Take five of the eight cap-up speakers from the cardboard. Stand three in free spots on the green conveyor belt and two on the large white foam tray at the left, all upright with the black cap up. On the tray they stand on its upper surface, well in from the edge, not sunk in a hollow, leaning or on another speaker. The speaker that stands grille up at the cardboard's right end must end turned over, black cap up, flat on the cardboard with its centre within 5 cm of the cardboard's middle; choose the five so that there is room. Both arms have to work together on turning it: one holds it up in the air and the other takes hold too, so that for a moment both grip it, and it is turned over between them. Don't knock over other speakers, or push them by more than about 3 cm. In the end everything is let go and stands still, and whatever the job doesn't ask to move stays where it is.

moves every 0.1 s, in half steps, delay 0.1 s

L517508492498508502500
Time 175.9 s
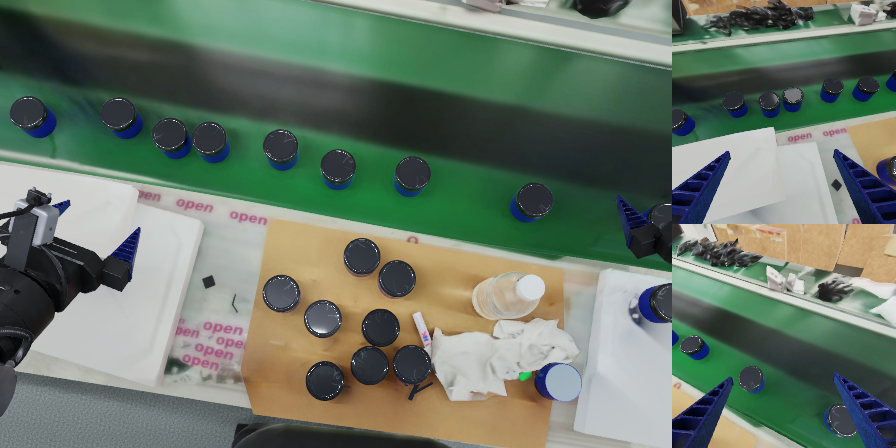C579 R611696304475557578596502529103e601675195 L426701294529560575593500464104e397672180

L535518484496518504500
L565532471494530505494
L584542463493540507494
L600550455491546509492
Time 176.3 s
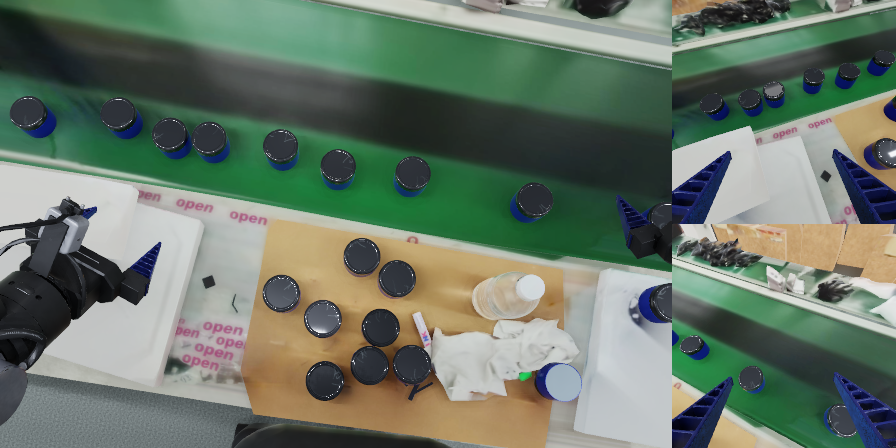C579 R611696304475557578596502529103e601675195 L436705290538563568586502449100e396671181

L604552455491550509495
L608554454491552509493
L604554455491550509495
L602554455491548509493
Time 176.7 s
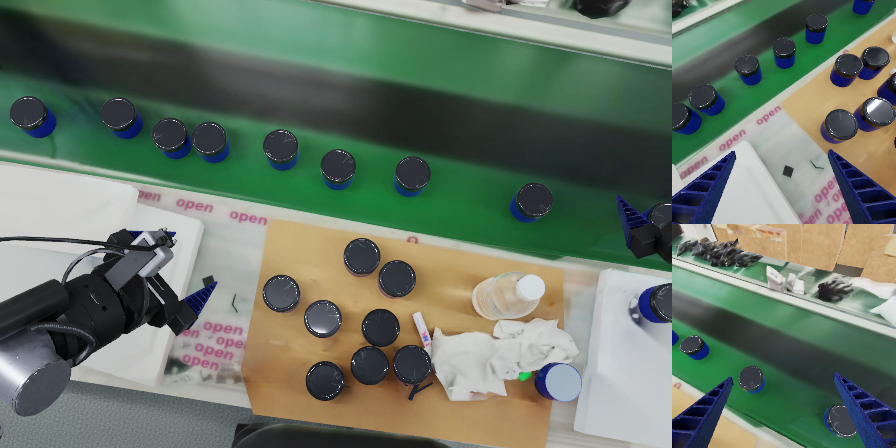C579 R611696304475557578596502529103e601675195 L457716280555570546562503422092e393672190

L600554457491548509495
L581550467493542509494
L564548477495534507500
L539538488494522505500
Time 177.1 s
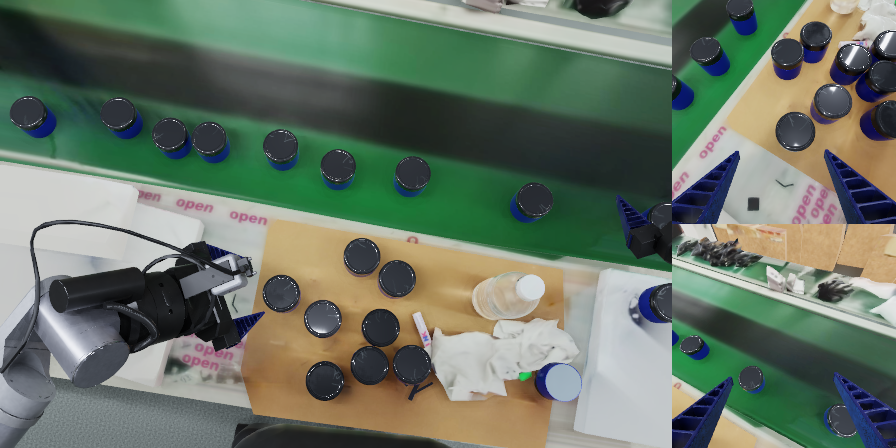C579 R611696304475557578596502529103e601675195 L476727273562575524534501406085e395676204

L520528496496514502500
L508514499498506502500
L504504500
hold
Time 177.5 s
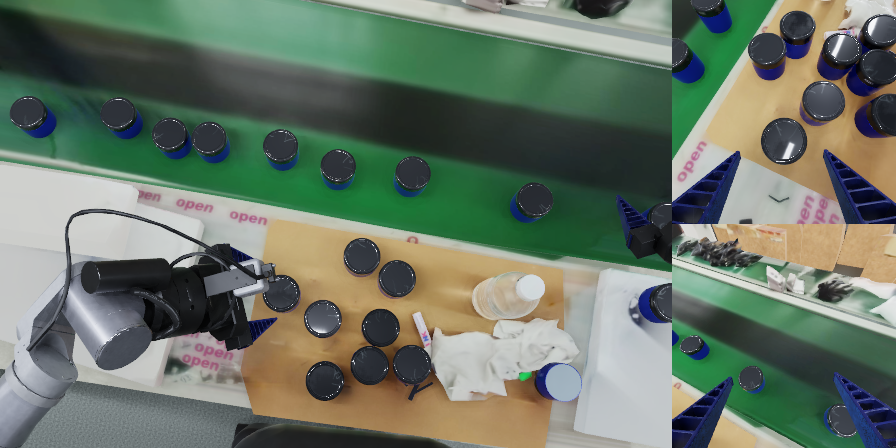C579 R611696304475557578596502529103e601675195 L479732271562577516526500403084e398678209

hold
hold
L506516499
L512532501
L516550500
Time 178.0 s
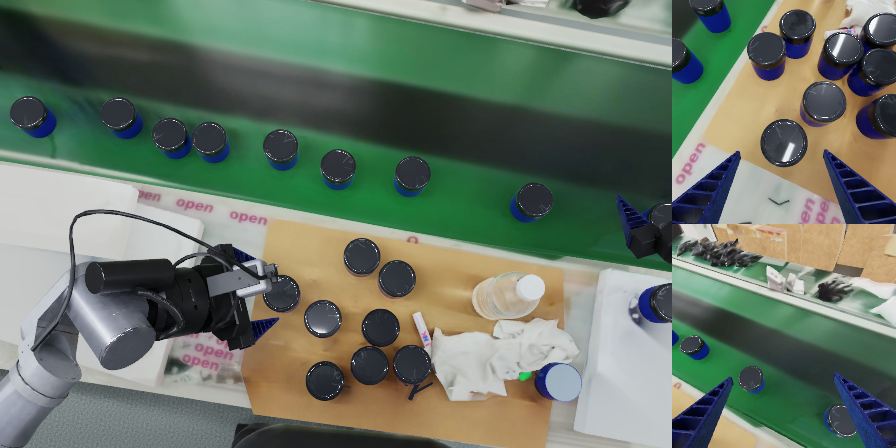C579 R611696304475557578596502529103e601675195 L481734271562577517526500403084e399679209

L516556502
L514552500
L510544503
L506530503
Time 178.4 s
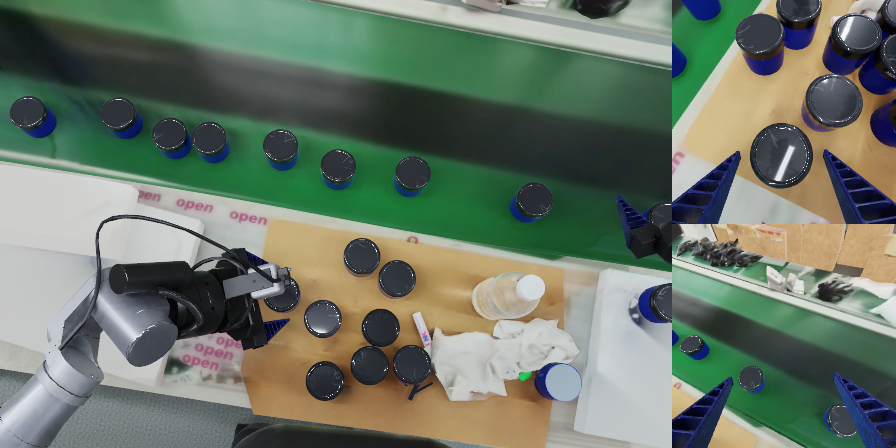C579 R611696304475557578596502529103e601675195 L484744272562577516526500403084e403683208

L504520502
L502508502502500500461
L500504500500500500461
L500502500500500500474
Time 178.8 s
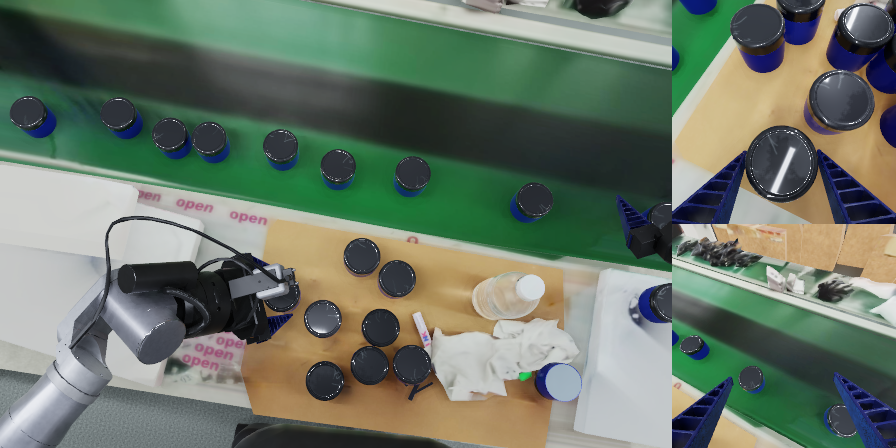C579 R611696304475557578596502529103e601675195 L485747272562577517526500403064e404684208

L498502500500500500486
L498502498500500500486
L498502500500500500486
L494476499
L488452499
L474424501
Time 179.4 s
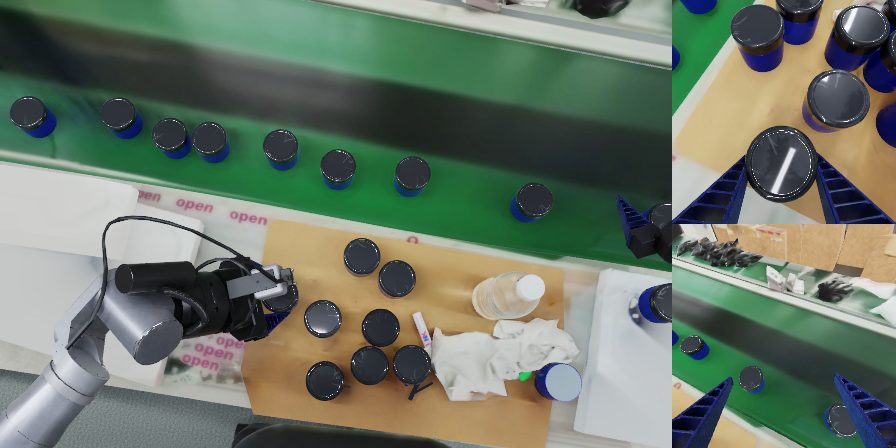C579 R611696304475557578596502529103e601675195 L484744272562577516526500403059e403683208

L458412499
L462432500
L474456501
L490480499
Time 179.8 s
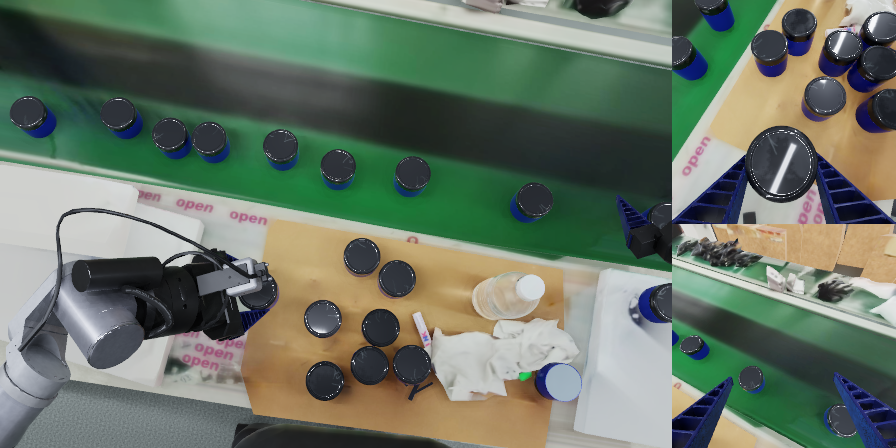C579 R611696304475557578596502529103e601675195 L477730272562577517526500403059e396677208

L498492502
hold
hold
L480498498500494500490
L460498498500486500490
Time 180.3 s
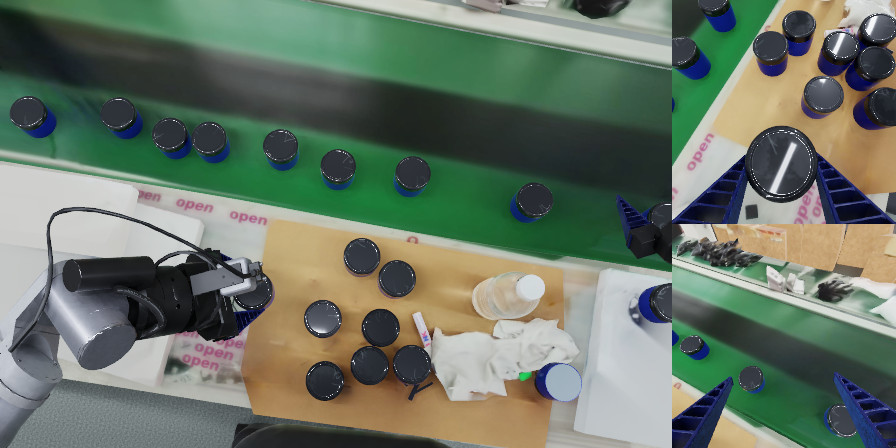C579 R611696304475557578596502529103e601675195 L475729272562577517527500404059e395675207

L425500496500474500490
L403498494500466500490
L382500491500460500490
L376498491500458500490
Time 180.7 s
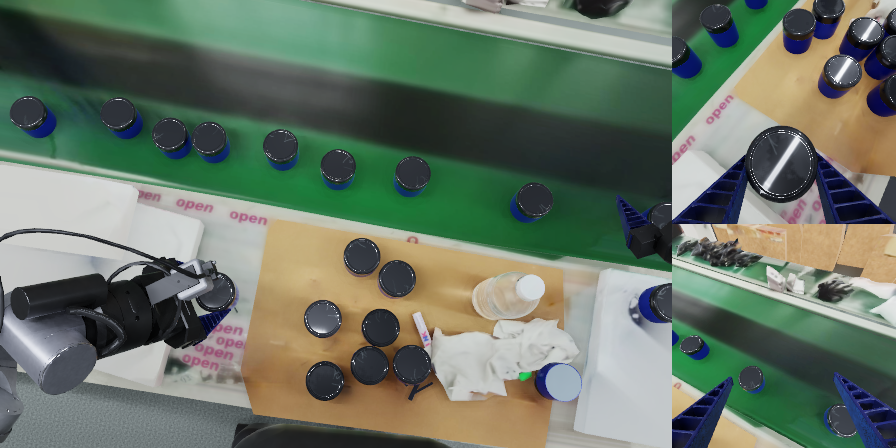C579 R611696304475557578596502529103e601675195 L459728271557576529545500411059e391669194

L372500490498458502490
L372500492500458502490
L374502491500458502490
L378504491498458500490
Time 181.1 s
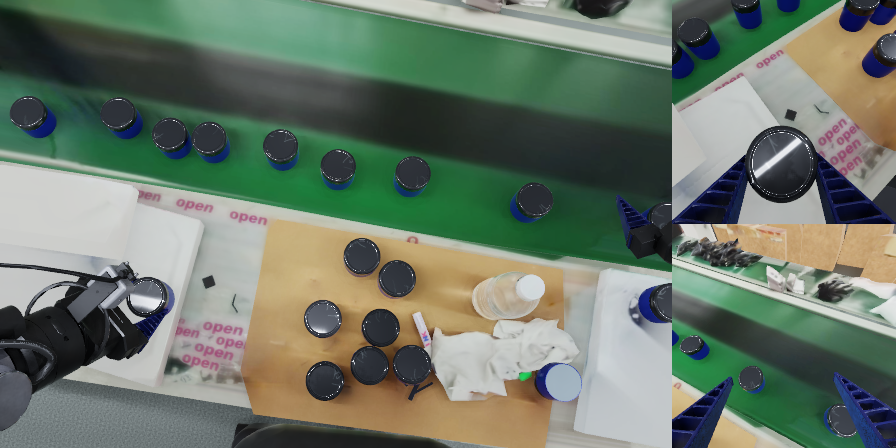C579 R611696304475557578596502529103e601675195 L434728269546577545570500428059e391661176

L405520494500472500490
L429536494500482502490
L463536496500490500490
L486530498
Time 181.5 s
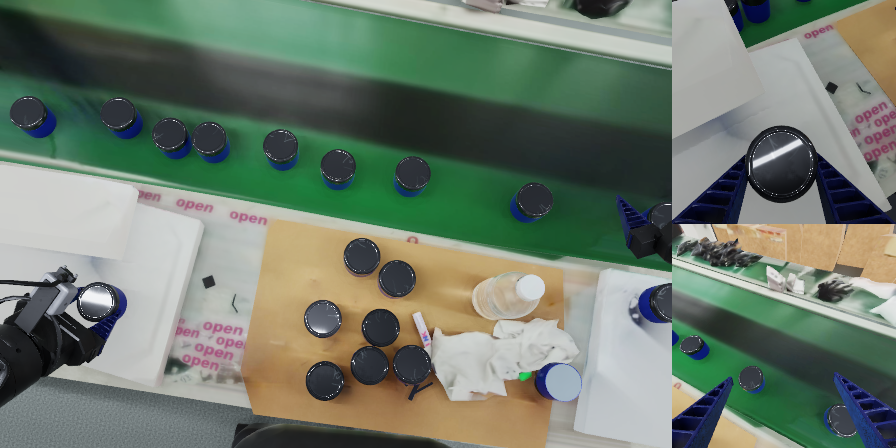C579 R611696304475557578596502529103e601675195 L417732268537577552582500442059e393658169

L498522500
L498516502
L500508502
hold
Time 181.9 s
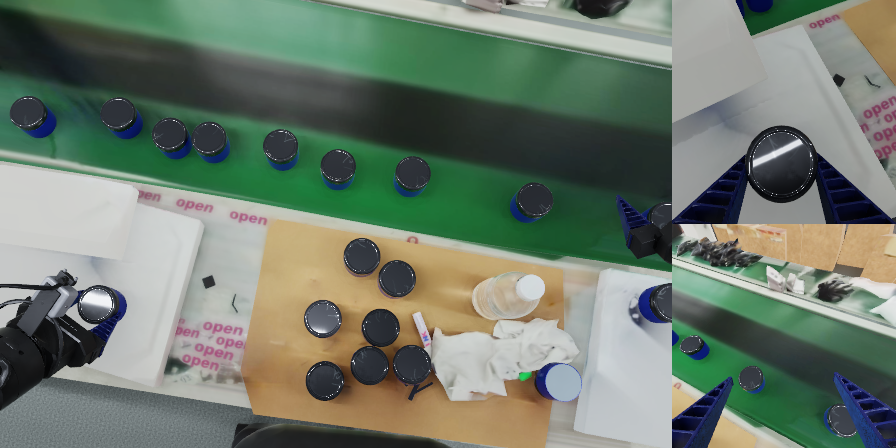C579 R611696304475557578596502529103e601675195 L416737268537577553582500443059e394660169

hold
hold
L500500502500500500524
L500498500500500500524
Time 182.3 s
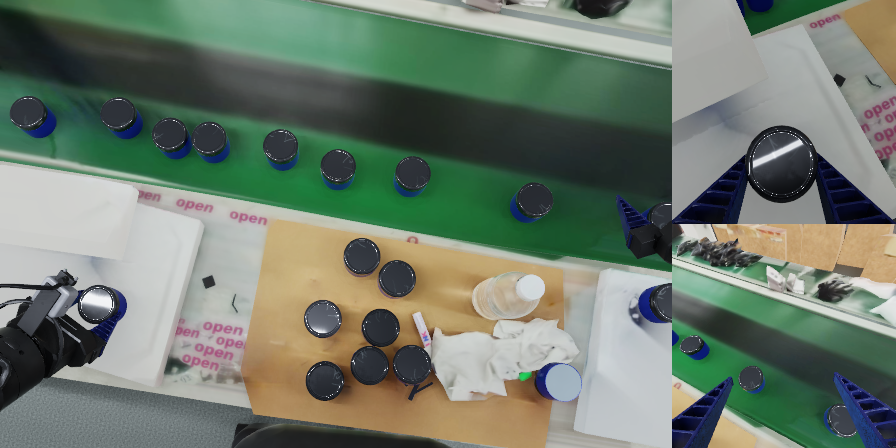C579 R611696304475557578596502529103e601675195 L416737268537577553582500443062e394660170

L500498500500500500517
L500496500
L496478496
L493460491
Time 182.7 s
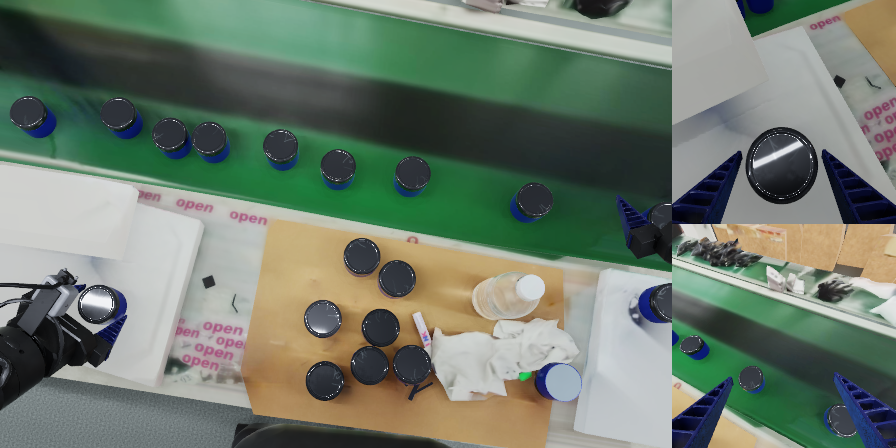C579 R611696304475557578596502529103e601675195 L416736268537576553582500443081e394659169

L497432486498504502500
L500410482498506502500
L549440503500522502500
L596482518498538504500
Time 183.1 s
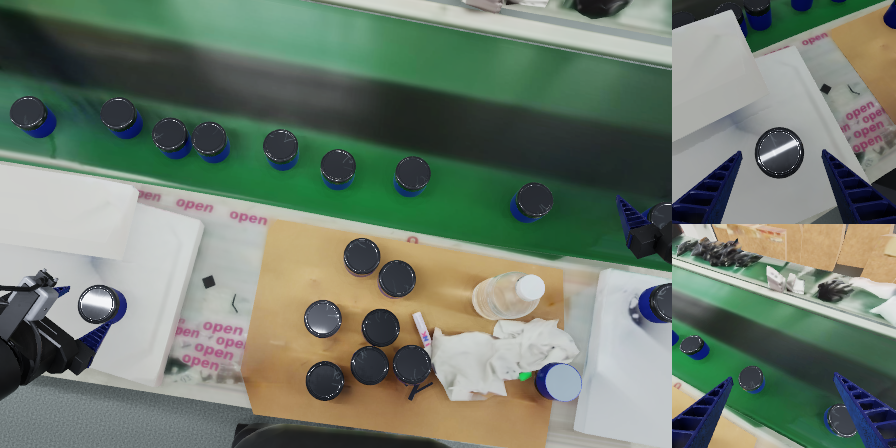C579 R611696304475557578596502529103e601675195 L417722266538577551580500440081e391653168

L623496525500544502500
L625500521500542502500
L624504515498542502500
L624504511498544502500e484532612
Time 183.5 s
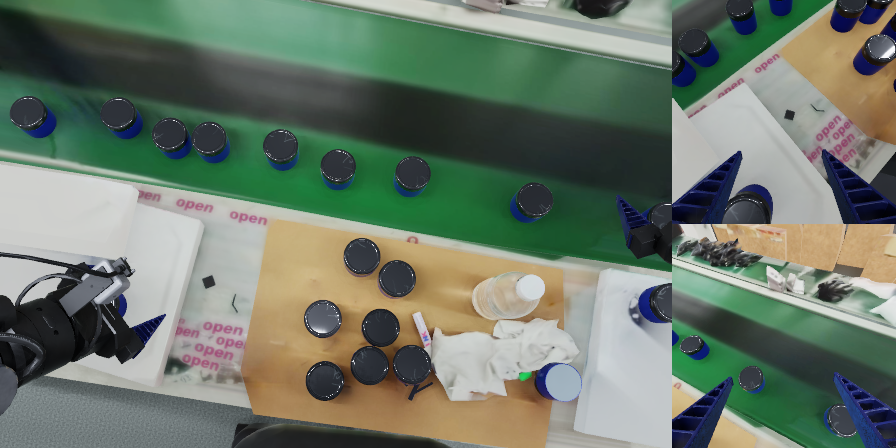C579 R611696304475557578596502529103e601675195 L440722270549579537559501419081e386657184

L623506503500544504500
L622510495500542504500
L623512485498542502500
L621516481498544502500
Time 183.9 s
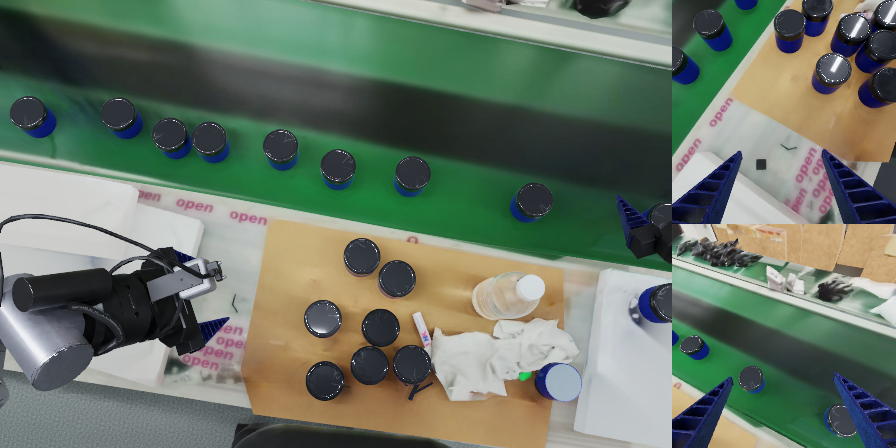C579 R611696304475557578596502529103e601675195 L465724270556580520532501405081e387666206

L614518478498542502500
L610518474498540504500
L590518474498532504500
L572516476498526502500
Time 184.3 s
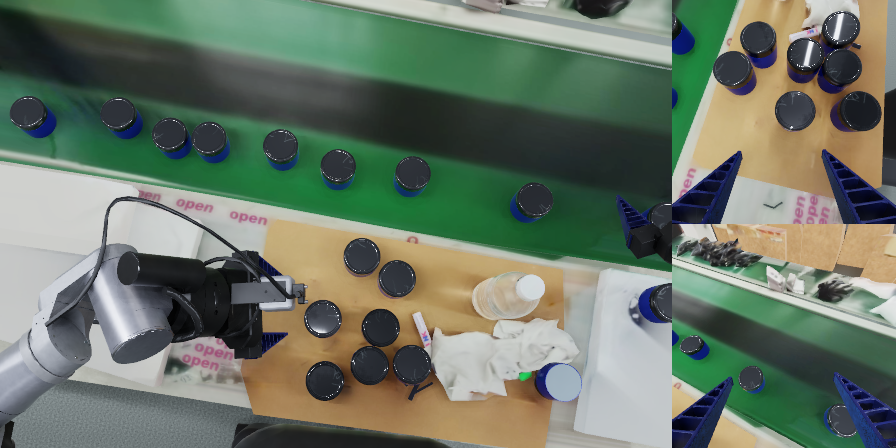C579 R611696304475557578596502529103e601675195 L488728265558582503504501400081e398675223

L543518485498518502500
L523516493500512500500
L506512497
L502504500
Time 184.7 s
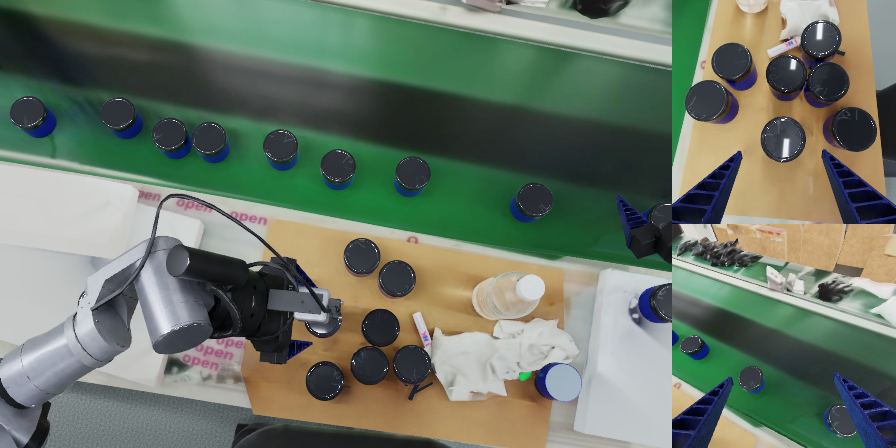C579 R611696304475557578596502529103e601675195 L497731262557582495491500400081e405679229

hold
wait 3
L504518500
L510534497
L512550495
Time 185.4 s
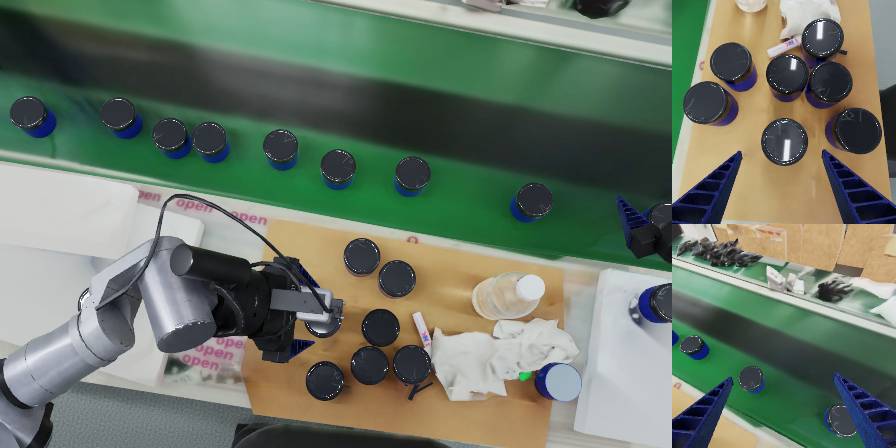C579 R611696304475557578596502529103e601675195 L498733263557582495491501400081e406680229

L513560495
L512556495
L510546495
L506532497
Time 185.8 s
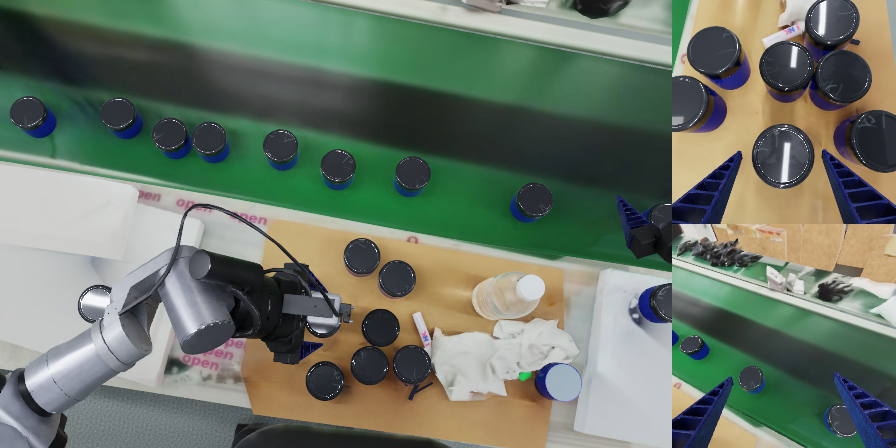C579 R611696304475557578596502529103e601675195 L501743262557582495491501400081e409683227

L502522498
L500510500500500502463
L500504498500500502463
L500500498500500500476
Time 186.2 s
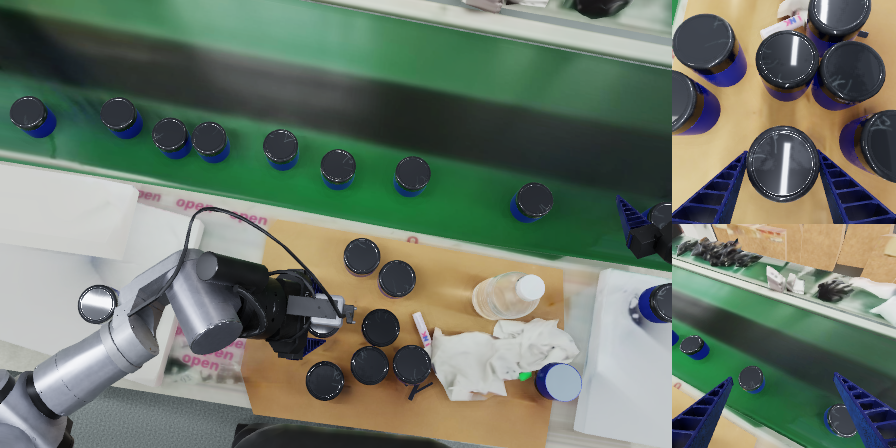C579 R611696304475557578596502529103e601675195 L501747262557582495491500400064e411684226

L500500500500500500486
L500500500500500500486
L500500500500500500486
L496474498
L490450499
L473424507
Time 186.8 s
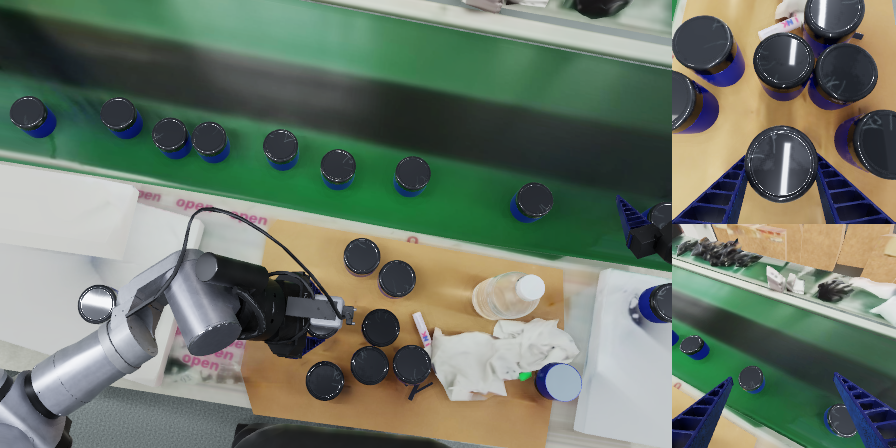C579 R611696304475557578596502529103e601675195 L500744261556582495491500400059e409683227

L457412509
L463434510
L477458507
L488480501
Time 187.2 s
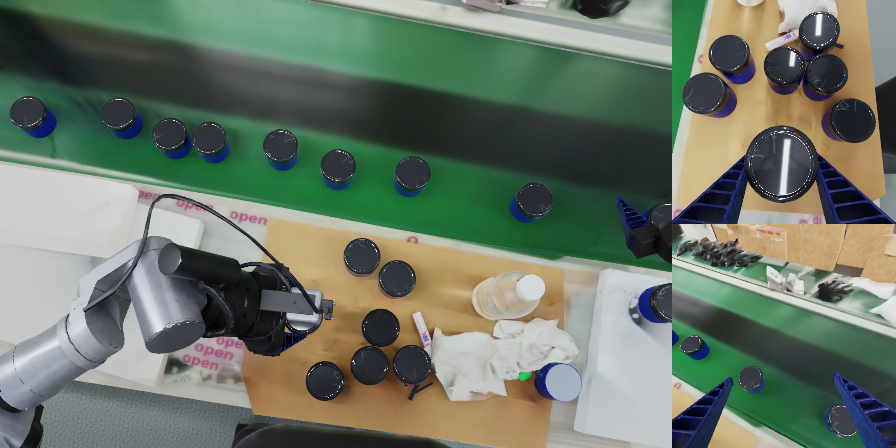C579 R611696304475557578596502529103e601675195 L493730262557582495491500400059e403678228

L496492502
hold
hold
L480496504500492500490
L461492508500486500490
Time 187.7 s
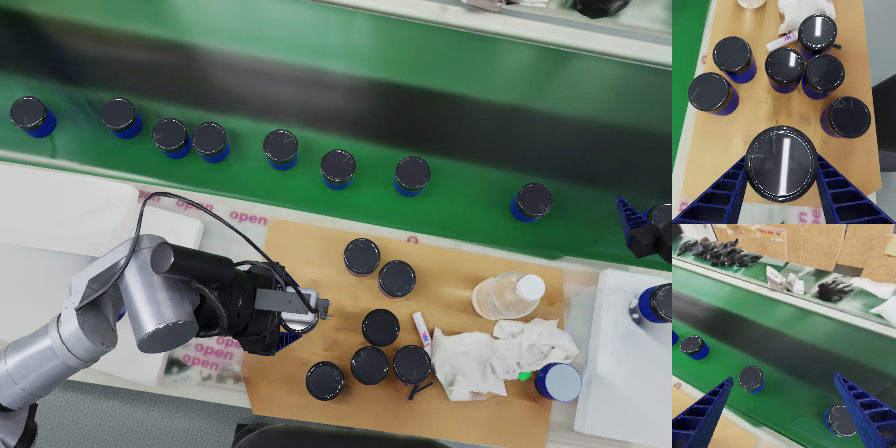C579 R611696304475557578596502529103e601675195 L492729263557582496492500400059e401676227

L429488514500476500490
L408482520500468500490
L390482522500464500490
L384478521500462500490
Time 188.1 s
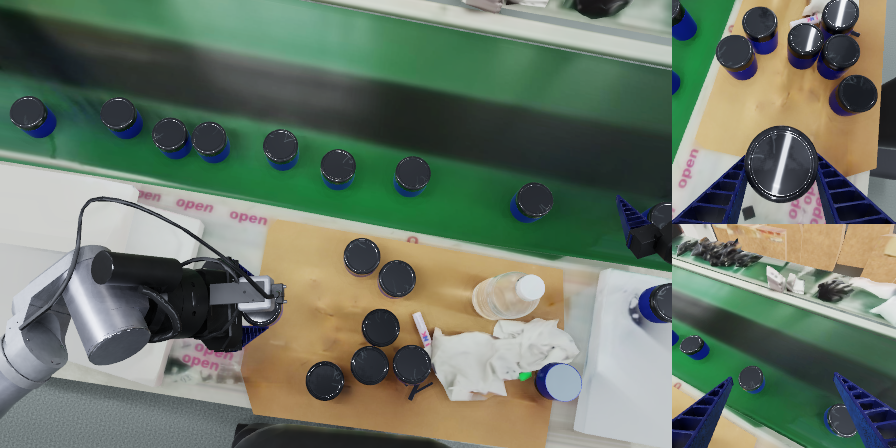C579 R611696304475557578596502529103e601675195 L476726266557582506511500401059e391670217

L377480519500460500490
L379480519500460500490
L377482515500458502490
L375482514500458502490
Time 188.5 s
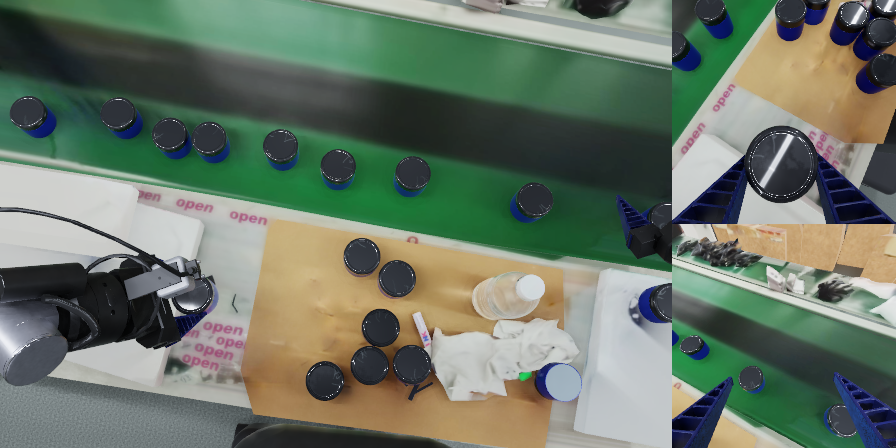C579 R611696304475557578596502529103e601675195 L452721270553582522539500408059e382657200

L374484508500456502490
L372486506500452502490
L376490489500450500490
L375492477500448500490
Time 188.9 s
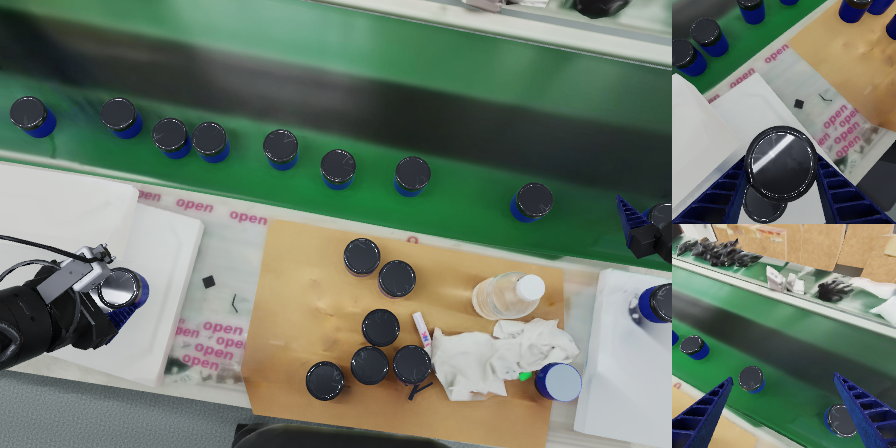C579 R611696304475557578596502529103e601675195 L427718271543582538566500425059e382650183

L376508473498450500490
L377522477500450502490
L389542500500450500490e529530473
L400556523500452500490
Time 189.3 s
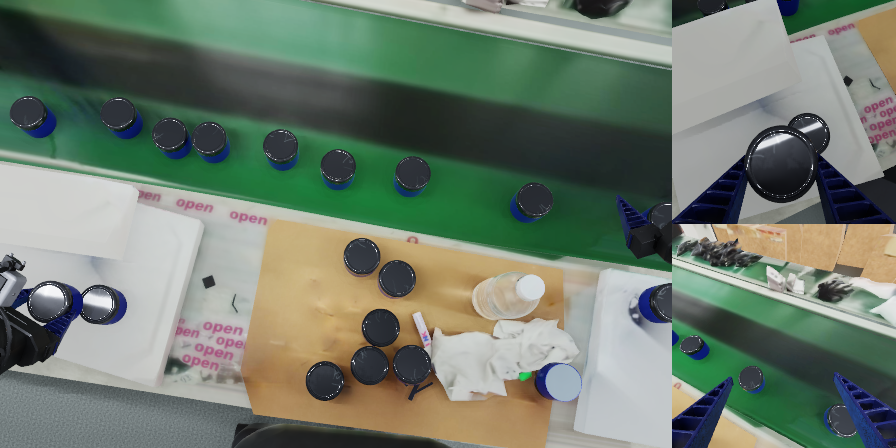C579 R611696304475557578596502529103e601675195 L402721267526582550588500453059e389649169

L439560527500466500490
L470562517500480500490
L491548509500492498490
L498532504
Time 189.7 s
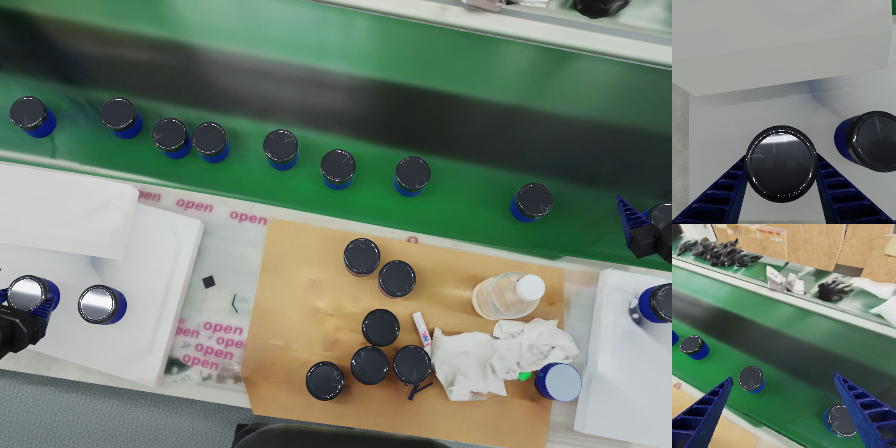C579 R611696304475557578596502529103e601675195 L390733270515582555596500473059e392657171

L498520502
L498516500
L498510502
L500504502
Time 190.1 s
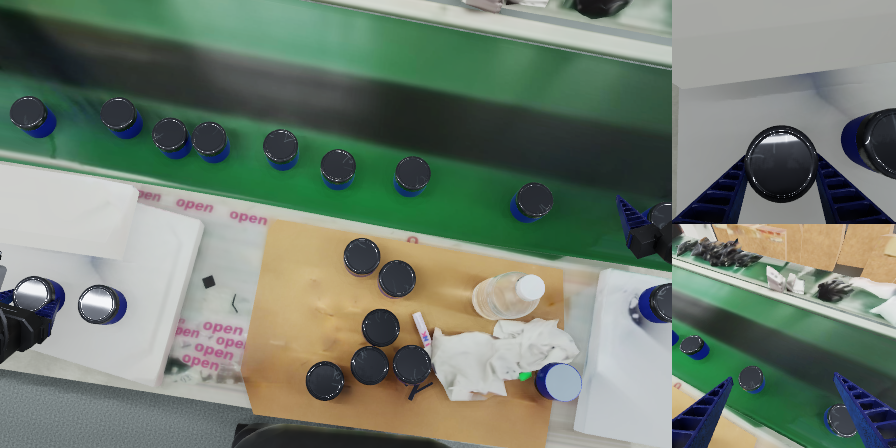C579 R611696304475557578596502529103e601675195 L390737270515582555597500474059e392659172

hold
hold
hold
R481488496496498498500 L500498500502498500524
R463478490489498495500 L500498500502500500524
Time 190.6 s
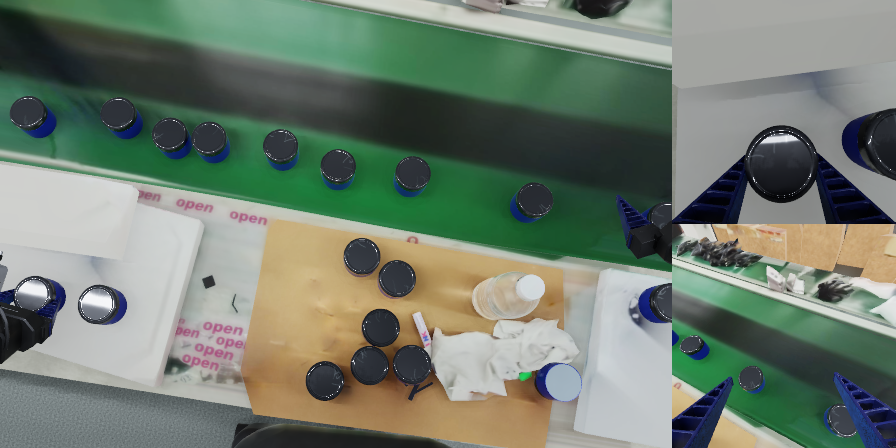C579 R610696304475558578596503529103e601675196 L390737271515582555597500474062e392660172

R430462487483494490500 L500496500500500500517
R406450486479492488500 L498496500
R386450490476490486494 L497480494
R379460495474490487494 L497462490
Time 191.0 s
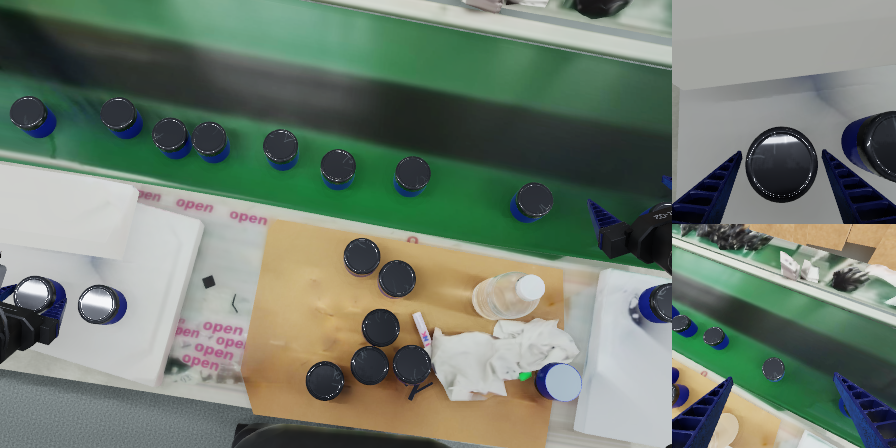C579 R595688301476569568595502531102e605670201 L390736271515582555597500474081e392659171

R372476506479490488494 L498430484500502500500
R371490518483490490500e510446591 L502408482500504500500
R372514528485490492500e496448595 L542418497502522502500
R383534535485492490500 L584438511504540500500
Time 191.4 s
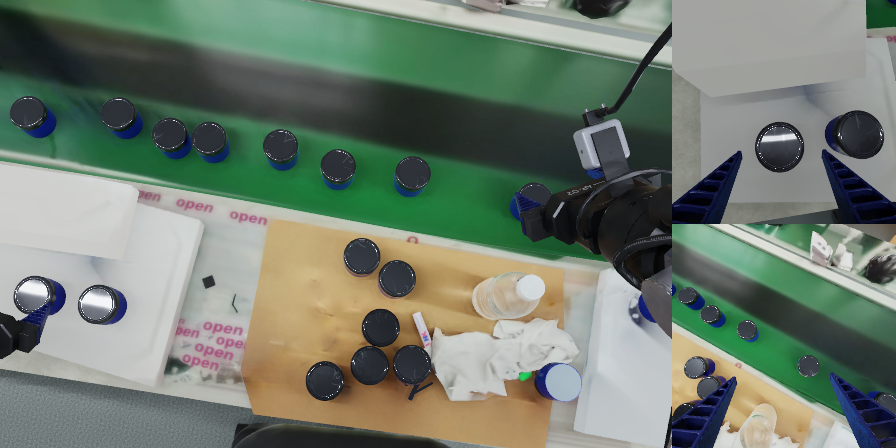C579 R569685303478581555594501535096e607661219 L392722268517582555596499471081e390652169

R386554526483494492494 L607450519506546497500
R389566518483494494494e446494578 L609458520506544497500
R404578484483494494495e463498546 L615464522504544498500
R419584456485494492500 L617470524504546498500
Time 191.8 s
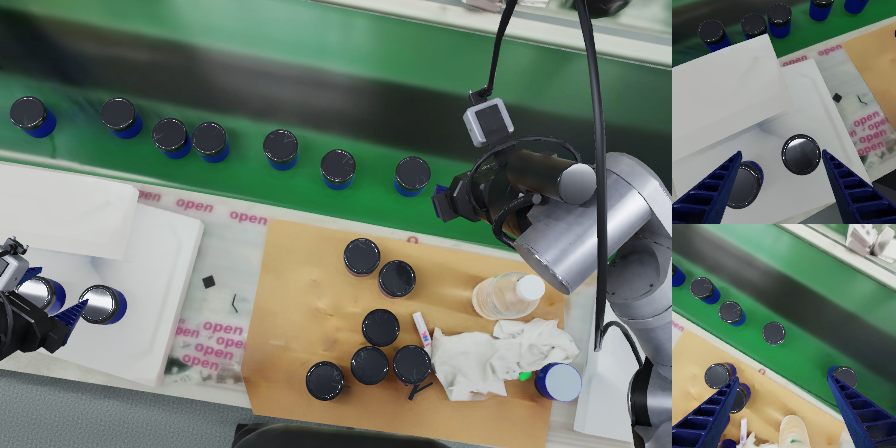C579 R546696307481587544592501538090e598660235 L413712272535580549582499443081e385648175

R434586427487494493500 L617478522504544496500
R446582411489496495500 L613484520504542496500
R463578399490496497494e507522471 L594490516504536498500
R469572397490496497494e515514468 L578494514504530498500
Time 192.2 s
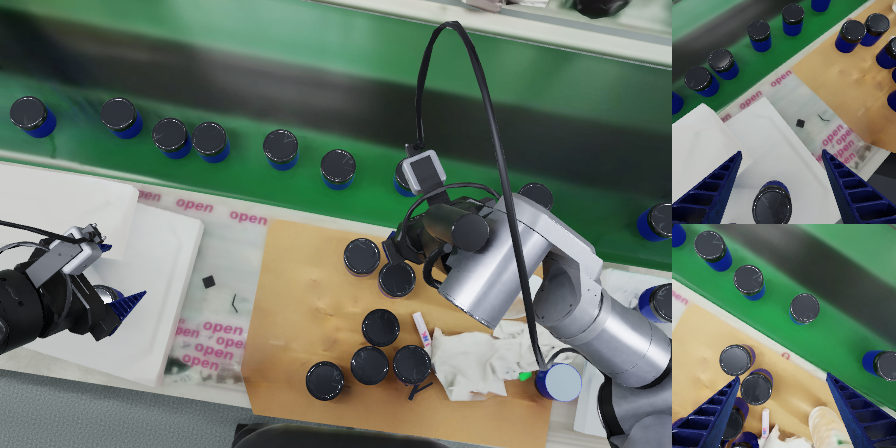C579 R534713293483592537592501540088e593666235 L435708277550578538561499421081e380648189

R483566417491496495500 L553498508502520498500
R485562433494496499500 L533498507502512500500
R490548465496498498500 L515500504
R494536483 L504500502
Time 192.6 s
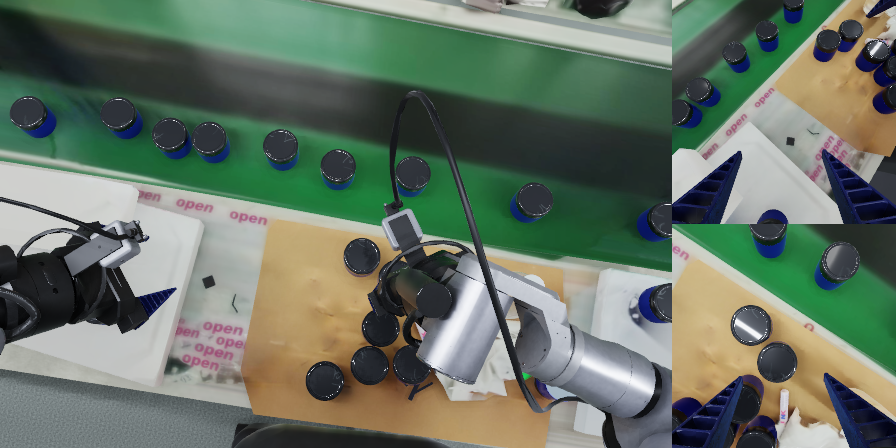C579 R530726278485594532591501542084e595669229 L445707279555577532550500414081e378649199

R498518498e502494504
R500508496e507490505
hold
hold
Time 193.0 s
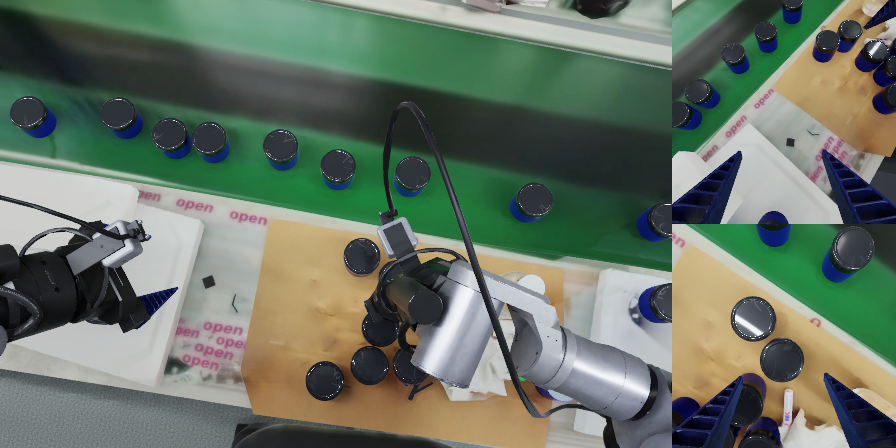C579 R530730277485594531591501542084e595670229 L445707279555577532550500413081e378649199

hold
R500518502
R498538502
R498556502
R496566502
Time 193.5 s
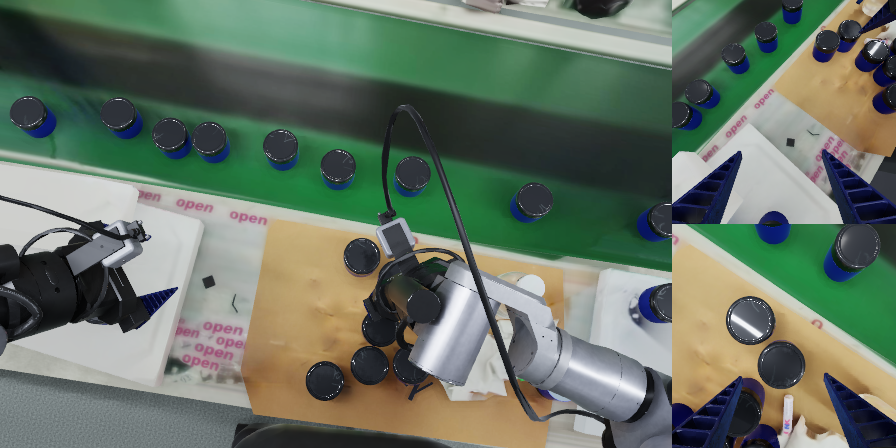C579 R529735278485594531591500542084e594671228 L445707279555577532550500413081e378649199

R498560502
R498550500
R498534502
R500524500
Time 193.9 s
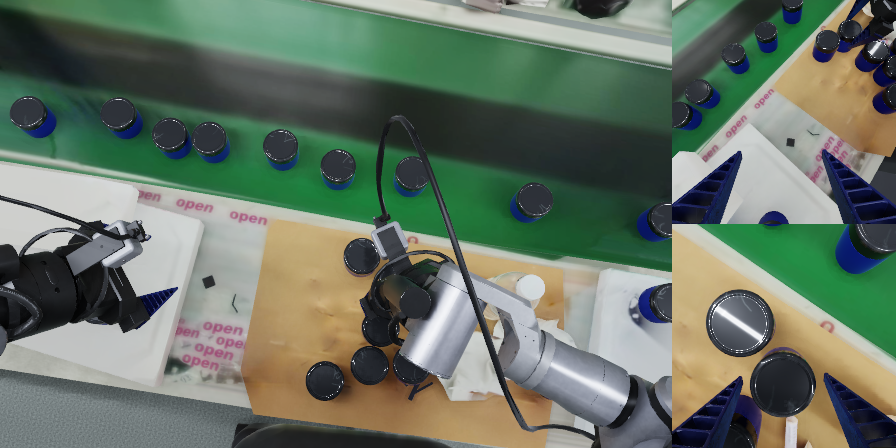C579 R529745279485594531591501542084e592674226 L445707279555577532550500413081e378649199

R500510500498500500460
R500504498498500500460
R498500500500500500474
R498500502500500500487
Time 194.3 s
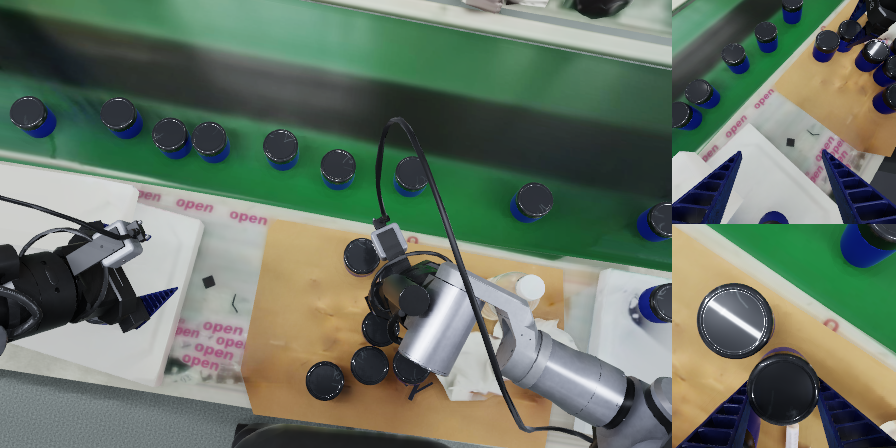C579 R529748278485594530591501542058e592674226 L445707279555577532550500413081e378649199

R498500502500500500487
R500500502500500500487
R502476500
R506452501
R513424507
R523412506
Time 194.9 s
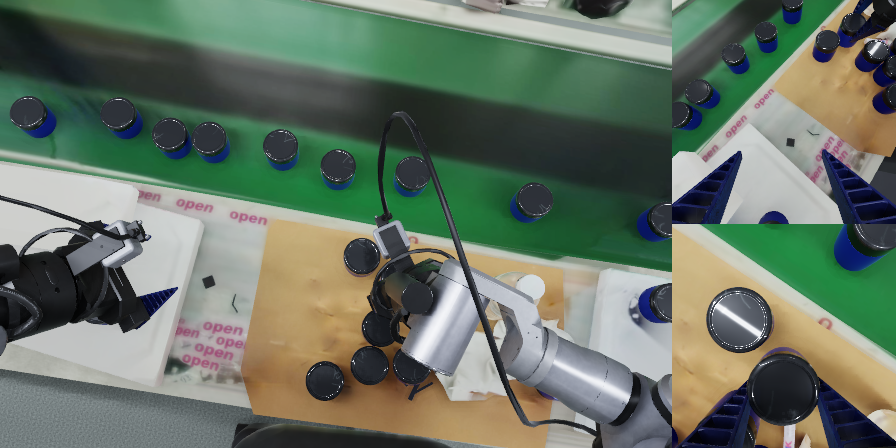C579 R530741278485595529591501542058e593673227 L445707279555577532550500413081e378649199

R521430506e521478504
R513456507e514486500
R506482499
R502492502
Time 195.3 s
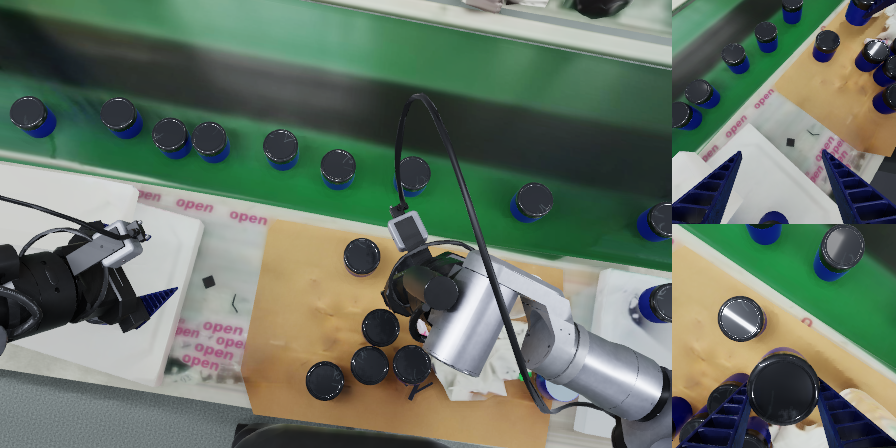C579 R533730279485594530591501542058e597668228 L445707279555577532550500413081e378649199

hold
hold
R506498521
R512500541
R528502577
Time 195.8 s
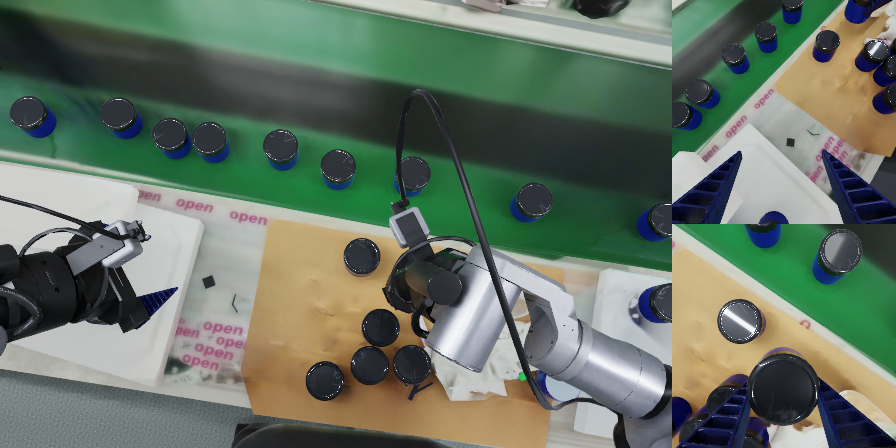C579 R534729281485594530590501543058e597667229 L445707279555577532550500413081e378649199

R537506599
R547506616
R551510617
R570520605
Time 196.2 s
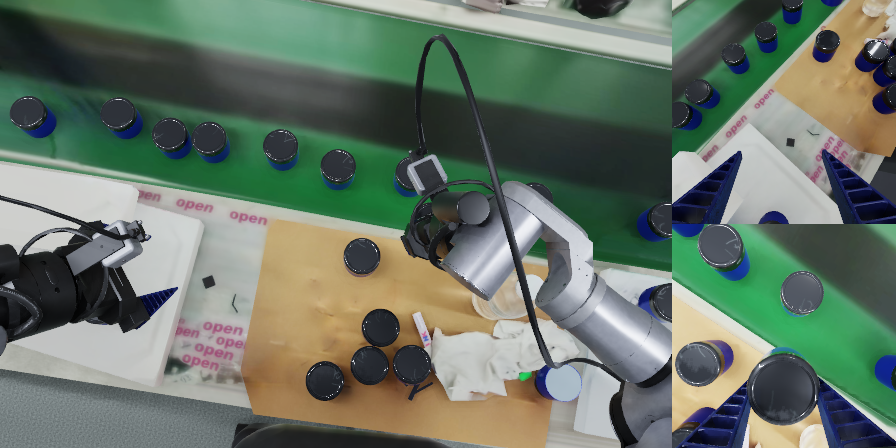C579 R542731301485594530590501544058e595664235 L445707279555577532550500413081e378649199

R584532589
R589544577
R585550575
R562556556
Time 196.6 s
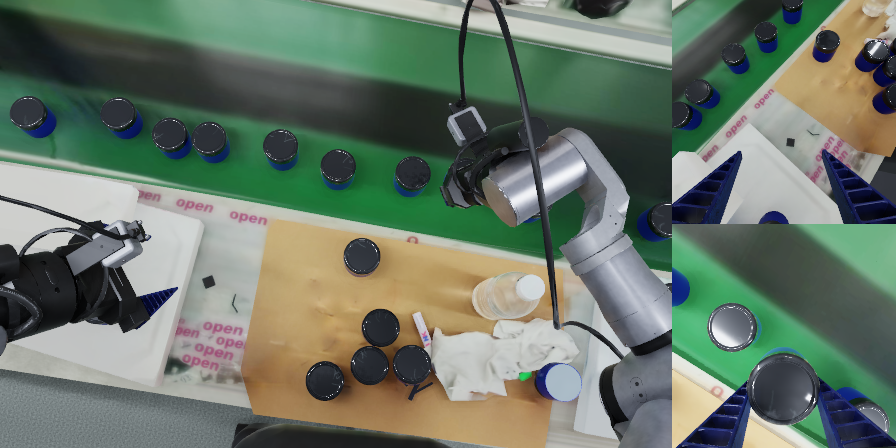C579 R557738319484594530590501544058e591661241 L445707279555577532550500413081e378649199

R540558536
R516548514
R508534503
R500524500
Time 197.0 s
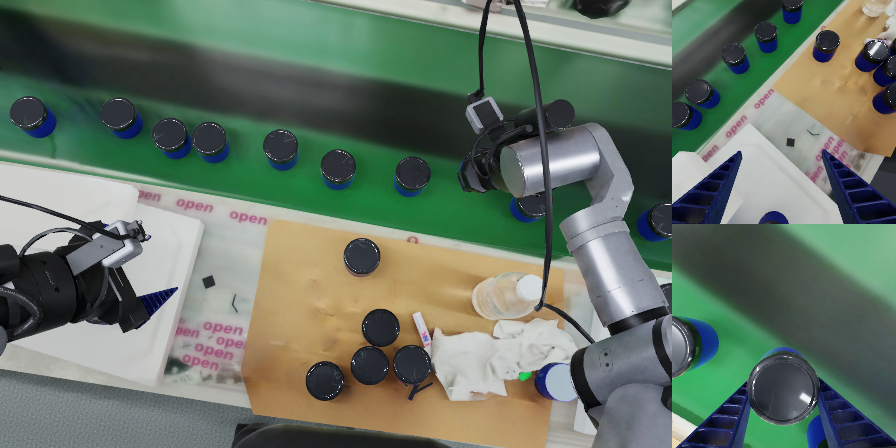C579 R565748326485594530591501542058e585662245 L445707279555577532550500413081e378649199

R498518500
R500508500
hold
hold
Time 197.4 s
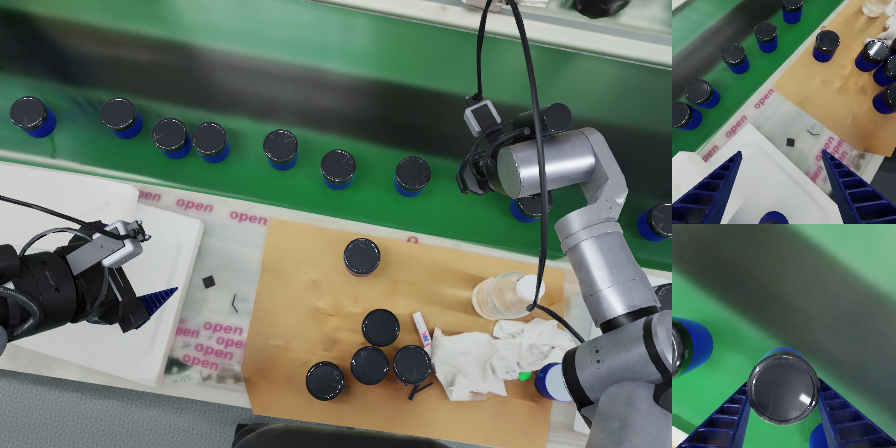C579 R564751326485594530591501542058e583663246 L445707279555577532550500413081e378649199

hold
R500500500500500500524
R500500500500500500524
R500498500500500500517
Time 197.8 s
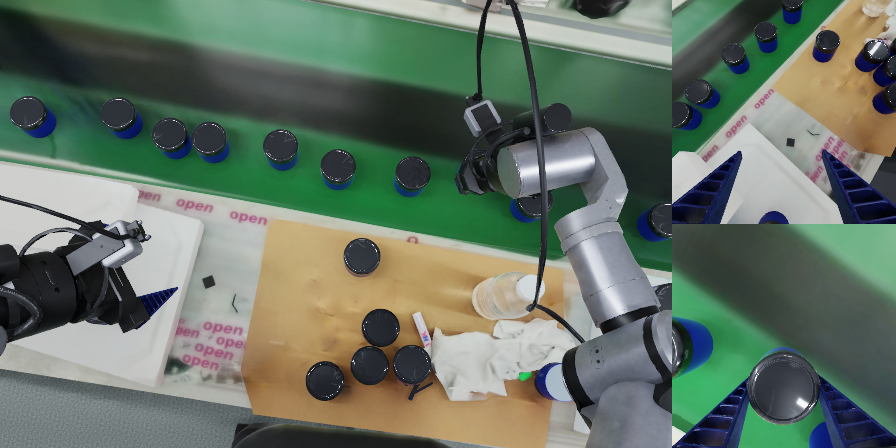C579 R564751326485594530591501542071e583663246 L445707279555577532550500413081e378649199

hold
R502476498
R502454496
R497422488
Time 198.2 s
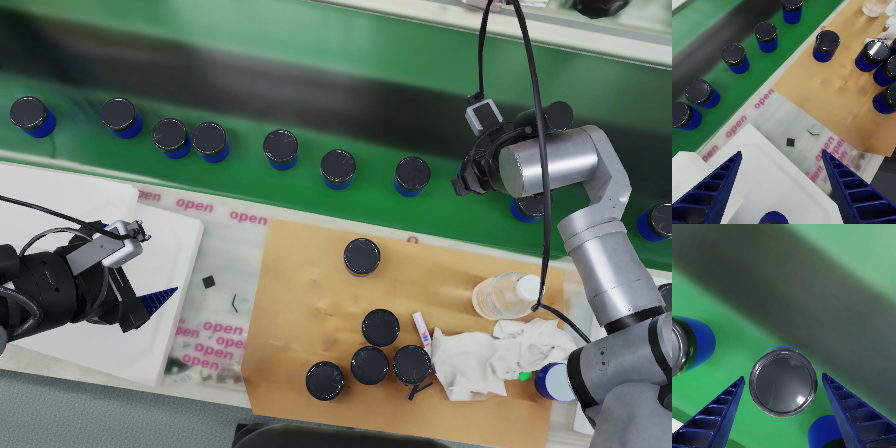C579 R565748326485594530591501542080e585662245 L445707279555577532550500413081e378649199

R490400479
R445426460506502501500
R403466442508504501500
R385488422506504503500
